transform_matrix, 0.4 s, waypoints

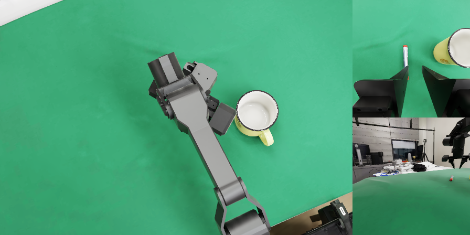R 524 -66 100, 18 -34 -92, -83 -55 4, 29. Camera 242 135 1365, 21 -11 -97, -43 -90 1
matrix: 0.521 -0.834 0.183 0.524 -0.762 -0.551 -0.341 -0.066 0.385 0.038 -0.922 0.100; gripper: 0.029

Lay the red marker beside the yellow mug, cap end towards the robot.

matrix: 0.527 -0.819 0.227 0.544 -0.747 -0.574 -0.335 -0.044 0.405 0.007 -0.914 0.055; gripper: 0.030
